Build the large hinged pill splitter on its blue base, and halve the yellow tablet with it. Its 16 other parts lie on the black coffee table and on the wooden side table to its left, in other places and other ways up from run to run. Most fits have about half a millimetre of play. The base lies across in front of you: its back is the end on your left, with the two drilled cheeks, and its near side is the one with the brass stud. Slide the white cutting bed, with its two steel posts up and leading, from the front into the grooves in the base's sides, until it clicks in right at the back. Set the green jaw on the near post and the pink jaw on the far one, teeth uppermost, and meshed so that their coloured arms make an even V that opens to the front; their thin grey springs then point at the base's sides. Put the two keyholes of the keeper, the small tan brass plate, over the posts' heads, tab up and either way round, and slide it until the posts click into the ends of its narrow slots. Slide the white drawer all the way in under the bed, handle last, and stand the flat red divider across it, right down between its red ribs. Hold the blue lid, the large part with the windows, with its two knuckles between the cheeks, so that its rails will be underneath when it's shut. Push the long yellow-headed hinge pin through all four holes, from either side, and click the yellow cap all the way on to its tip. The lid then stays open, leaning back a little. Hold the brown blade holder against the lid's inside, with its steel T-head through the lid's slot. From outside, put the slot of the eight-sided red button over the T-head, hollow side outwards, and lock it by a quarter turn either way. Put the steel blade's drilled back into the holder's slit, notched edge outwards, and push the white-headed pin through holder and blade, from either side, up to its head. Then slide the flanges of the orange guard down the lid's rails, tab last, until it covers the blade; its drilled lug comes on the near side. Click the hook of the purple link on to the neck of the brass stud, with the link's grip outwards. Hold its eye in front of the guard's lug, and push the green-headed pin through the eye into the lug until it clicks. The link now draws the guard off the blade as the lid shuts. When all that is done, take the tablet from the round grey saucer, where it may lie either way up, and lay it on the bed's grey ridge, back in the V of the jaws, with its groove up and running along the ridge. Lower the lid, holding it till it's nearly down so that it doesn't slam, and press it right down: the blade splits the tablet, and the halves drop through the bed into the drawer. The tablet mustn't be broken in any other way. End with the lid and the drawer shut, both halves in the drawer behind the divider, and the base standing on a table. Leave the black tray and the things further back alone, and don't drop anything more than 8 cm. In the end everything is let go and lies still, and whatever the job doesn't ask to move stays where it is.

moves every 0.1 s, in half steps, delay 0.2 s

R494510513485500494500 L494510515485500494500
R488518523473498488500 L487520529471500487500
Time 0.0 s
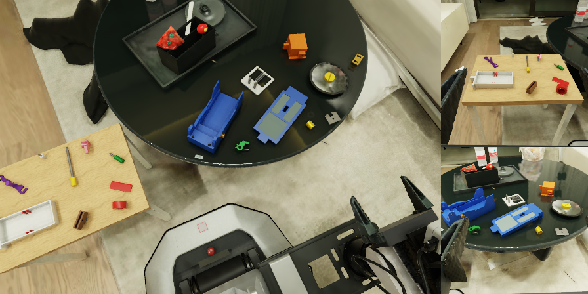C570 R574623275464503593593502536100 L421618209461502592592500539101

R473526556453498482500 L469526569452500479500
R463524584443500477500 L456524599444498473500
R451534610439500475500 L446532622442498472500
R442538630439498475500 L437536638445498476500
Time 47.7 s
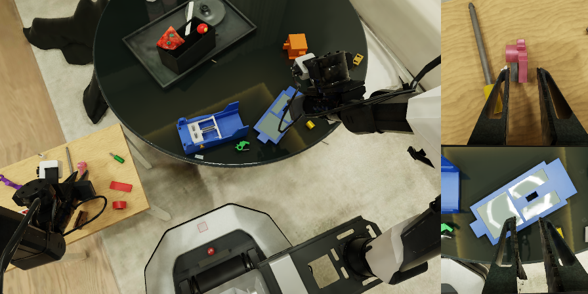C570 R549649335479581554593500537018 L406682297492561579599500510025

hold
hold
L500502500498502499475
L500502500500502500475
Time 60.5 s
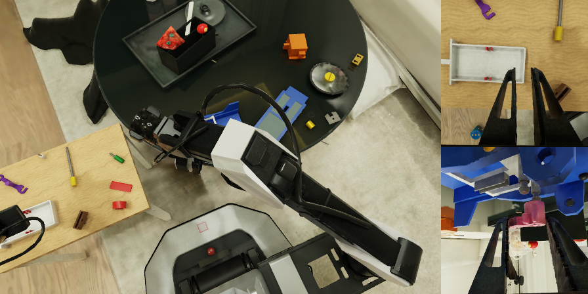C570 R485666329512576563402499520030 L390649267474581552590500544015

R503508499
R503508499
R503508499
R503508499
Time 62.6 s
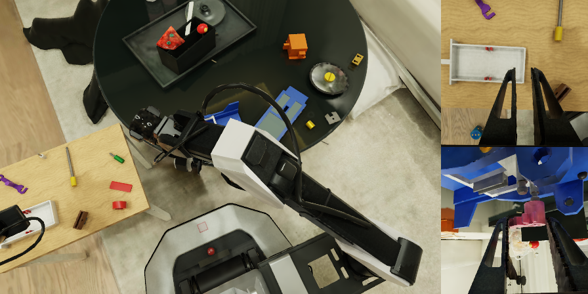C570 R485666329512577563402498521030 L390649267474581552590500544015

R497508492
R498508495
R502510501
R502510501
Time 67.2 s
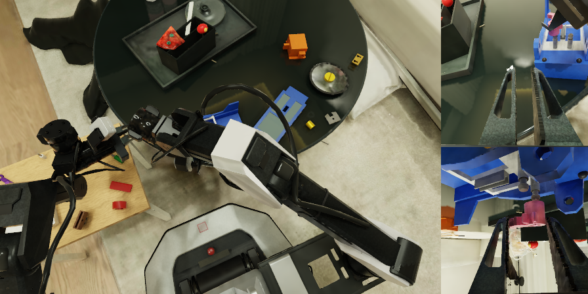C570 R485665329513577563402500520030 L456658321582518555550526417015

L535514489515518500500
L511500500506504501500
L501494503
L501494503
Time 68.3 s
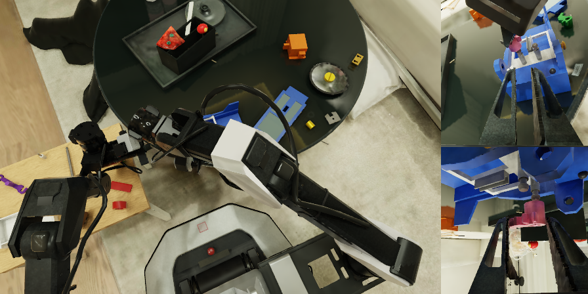C570 R485665329513577563402500520030 L468665318592511539532539414015

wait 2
R499498497
R497496492
R496496494
R496496498
hold
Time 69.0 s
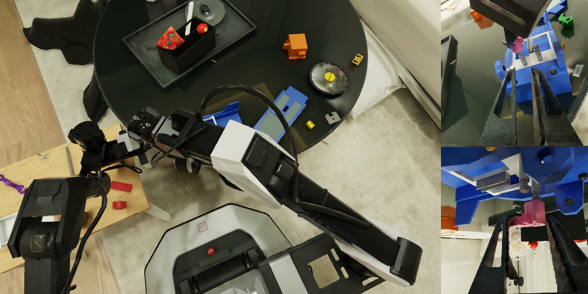C570 R485665328513577562402501520030 L468664318592511539532540414015

hold
hold
hold
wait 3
R502506501497500501490
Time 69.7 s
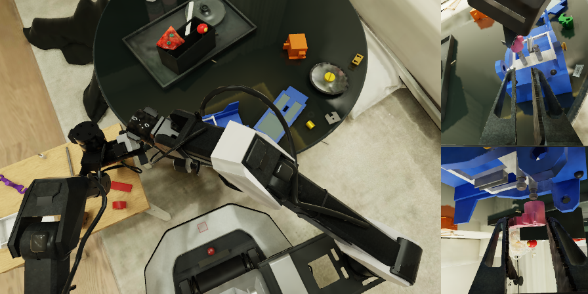C570 R485664328513577563402500520030 L468664318592511539532540414015

R503512503
R503512503498502499490
R504512502
R501512503
R502510501
R502506501
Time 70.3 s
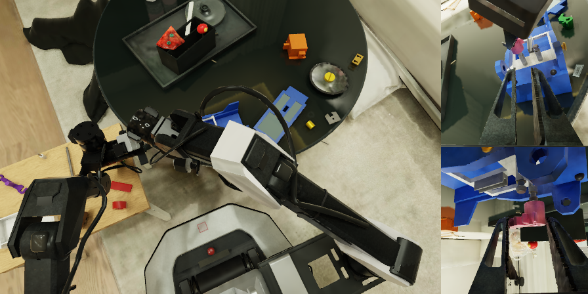C570 R485665328513577562402500520030 L468664318592511539532540414015

R502506501
R502506501
R503504499
R503504499
hold
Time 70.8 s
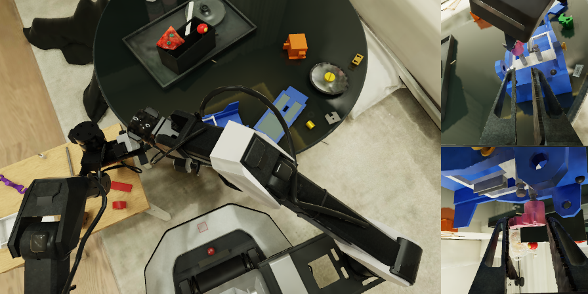C570 R485666328513577562402500520030 L468664318592511539532540414015

hold
hold
R499506502500500500508
R497512503
R497510503
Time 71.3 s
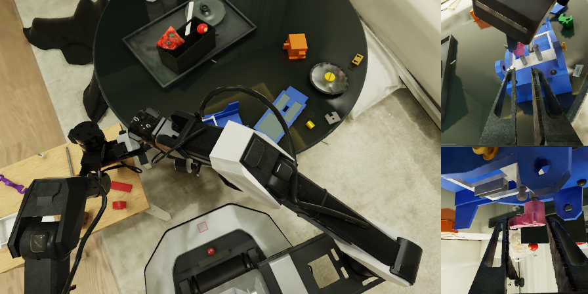C570 R485666328513577562402500520030 L468664318592511539532540414015

R499514502
R500512500
R502514501
R502514501
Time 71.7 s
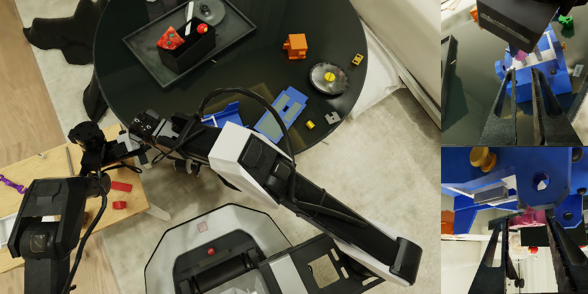C570 R485669328513577562402501520031 L468664318592511539532540414015

R502510501
R502506501
hold
hold
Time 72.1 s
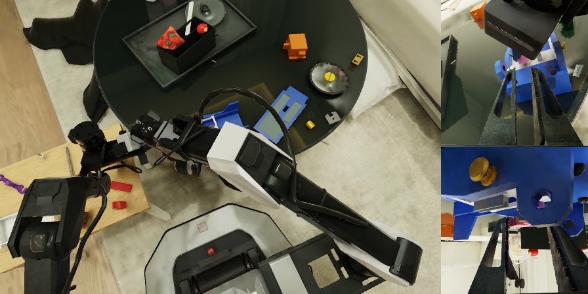C570 R485670328513577562402500520031 L468664318592511539532540414015

hold
L475490511489486500500
L452480520478474499500
L414466521468456499500
L389458519459442499500
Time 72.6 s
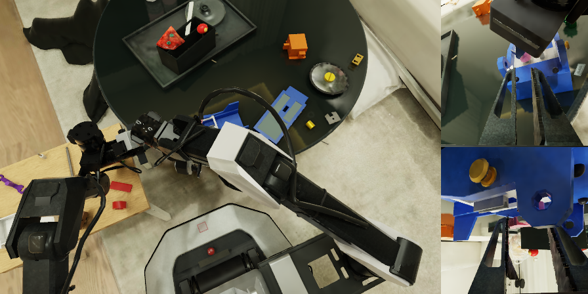C570 R485671328513577562402500520031 L466664319589513543536536414015

L379458501456438500500
L379460488459440499500
L380470469460440497500
L380476455460438497500
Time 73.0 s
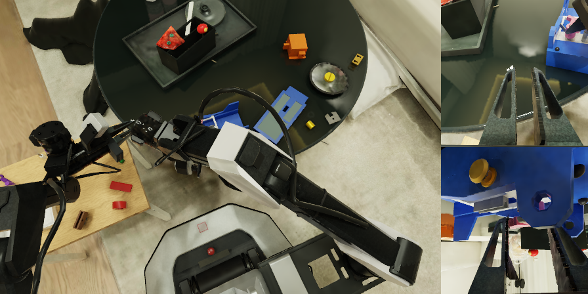C570 R485671328513577562402500520031 L444657322566530569569512429015

L384480435460438497500
L388480422461438498500
L397484406463440499500
L403486398467442501500
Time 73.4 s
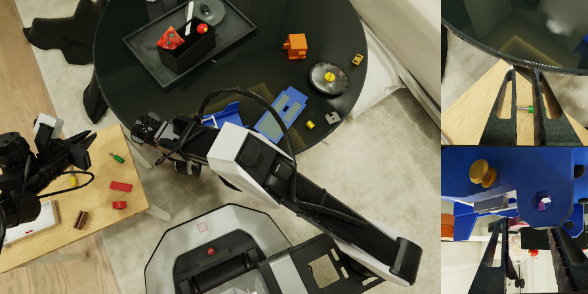C570 R485671328513577562402500520031 L420653313532551580594495465015

L416488388469444501500
L423490383469444501500
L434492377471448502500
L440492375474450504500
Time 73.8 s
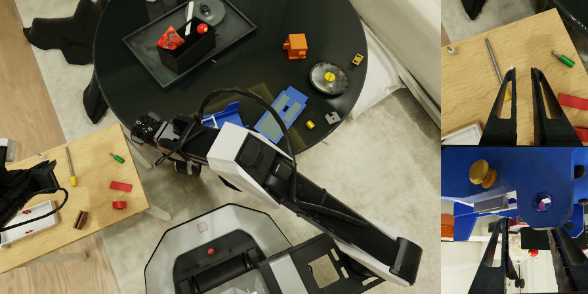C570 R485671328513577562402500520031 L401651292499570572599492509015

L457494395479460502500
L472496420486470502500
L488498458493484501500
L498500484
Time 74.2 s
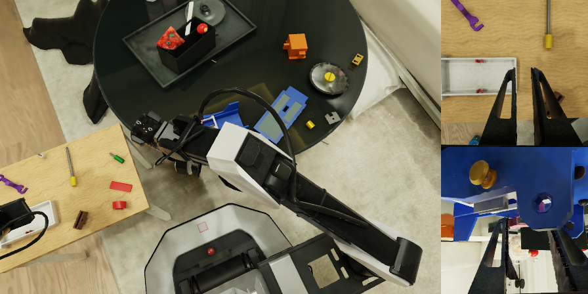C570 R485671328513577562402500520031 L390650270477580555592499540015

hold
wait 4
R500504500499500497500
R500510500
R500516500499498497500
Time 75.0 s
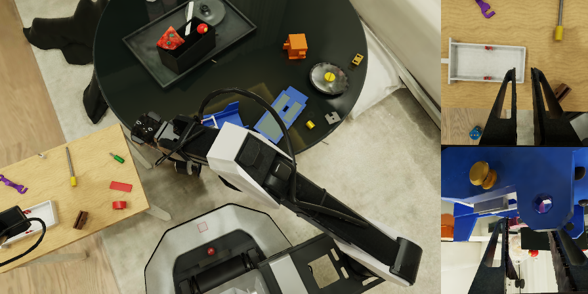C570 R485671328513577562402500520031 L390649267474581552590500544015

R501516498
R500516496
R501512494
R501512494
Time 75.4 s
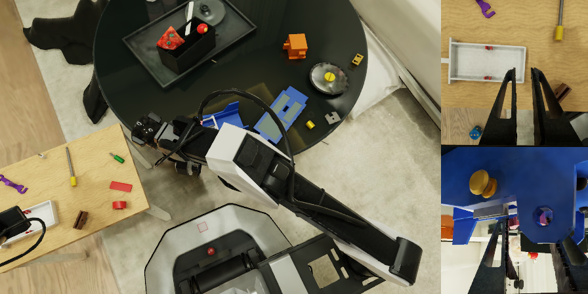C570 R485672328513577562402501520031 L390649267474581552590500544015

R500512496
R501508498
R501504503
R501504503
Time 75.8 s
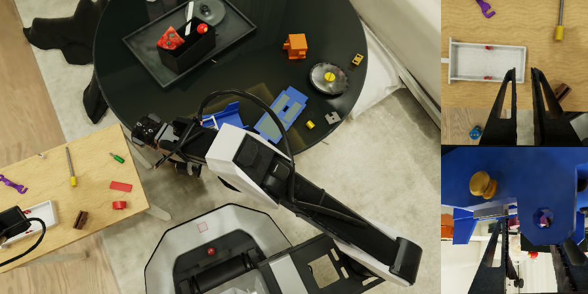C570 R485672328513577563402501520031 L390649267474581552590500544015

R501506503
R502506501
R502506501
R502506501
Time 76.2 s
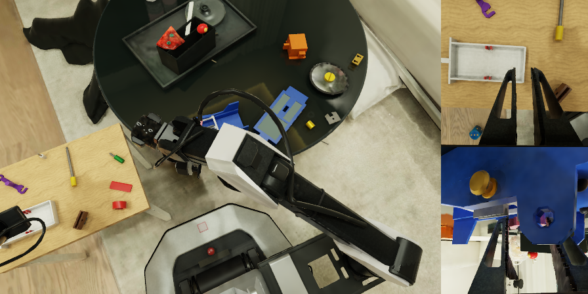C570 R485672328514577562402501520031 L390649267474581552590500544015

R502506501
R502506501
R502506501
R499500497499500497514
R495496496501500498508
R490476487
R486454478
R484446473
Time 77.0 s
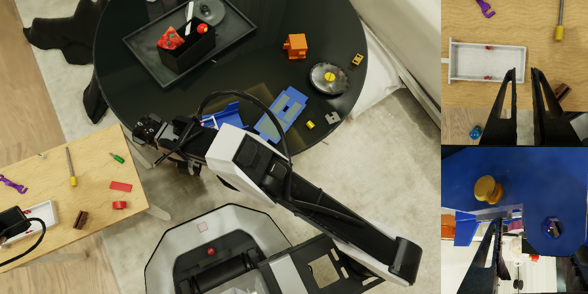C570 R486673328516577561402504520040 L390649267474581552590500544015

R484442471
R487458481502498505500
R486474492504498506500
R492484494
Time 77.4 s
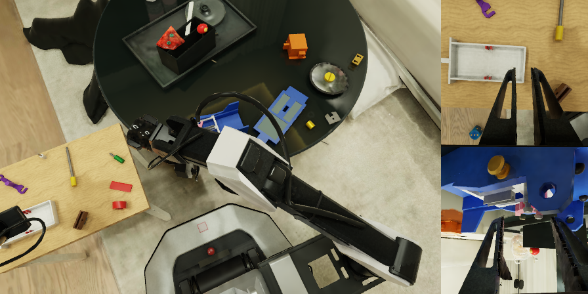C570 R485667325516578561402505521039 L390649267474581552590500544015

R492488494
R492488494
R491486496
R493488497
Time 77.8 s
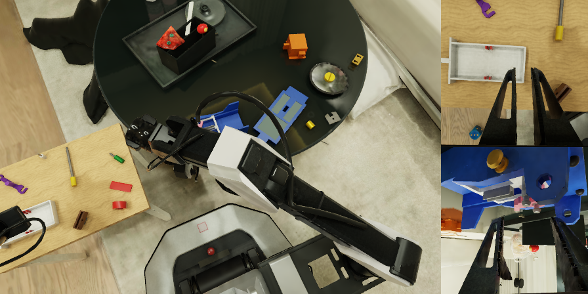C570 R485666324516577561402504520039 L390649267474581552590500544015

R495492498
R499496497
hold
hold
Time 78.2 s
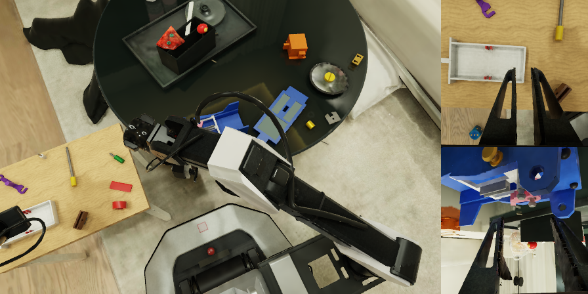C570 R484665324514577562402502520039 L390649267474581552590500544015

hold
hold
R522490501492510512504 L497502501497502501500
R544476504486520522500 L497502503
R576464501478536539500 L497500503
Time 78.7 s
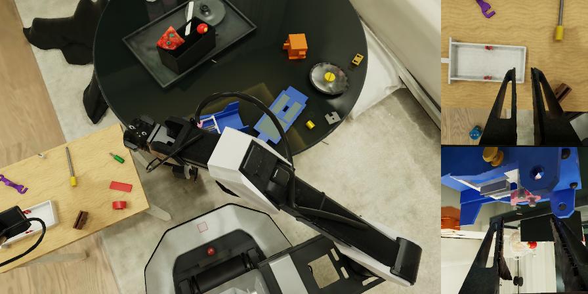C570 R484665323514578561402501521040 L390650267474581552590500544015

R597464499475550552500
R609476487473550551500
R605486481475550552500
R595502472474550554500
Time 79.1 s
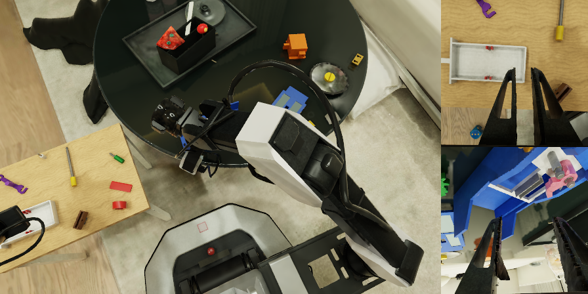C570 R497662322504589545415479548042 L389649267474581552590500544015

R588512469472550553500
R578518467472550553500
R570522470472550553500
R558524473470548552500
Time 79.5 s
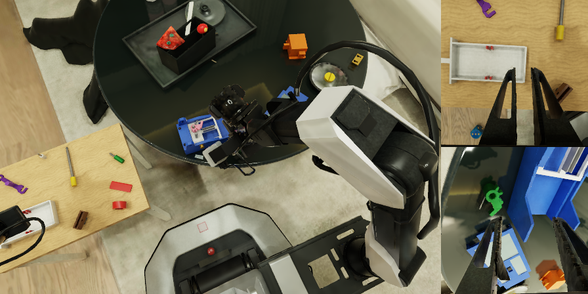C570 R514664316480594529450465579042 L389649267474582552590500544015

R548526480470546552500
R538526488469544554500
R535528496467542555500
R526532511467538555500
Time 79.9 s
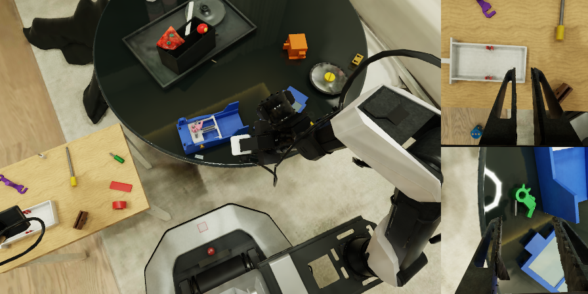C570 R522668312452585522494472596042 L389650267474582552590500544015

R522540519468536553500
R504540519480522530500
R491544509492506508500
R486526502
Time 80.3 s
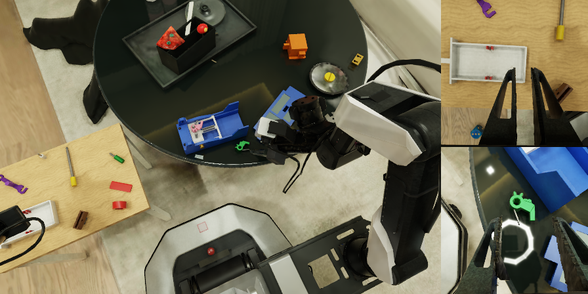C570 R525671315427565522526496596042 L389650267474582552590500544015

R492508503
hold
hold
hold
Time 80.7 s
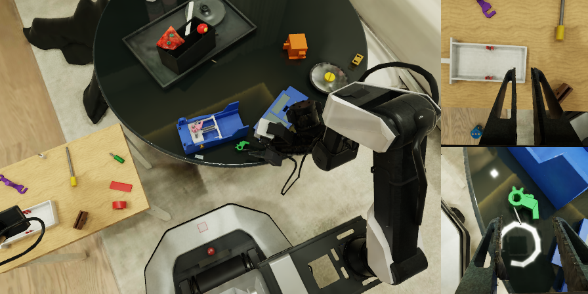C570 R524676315426564521527499596042 L389650267474582552590500544015

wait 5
R490510502
R481518504
R479522502
R490516498
R492512499
R490512502
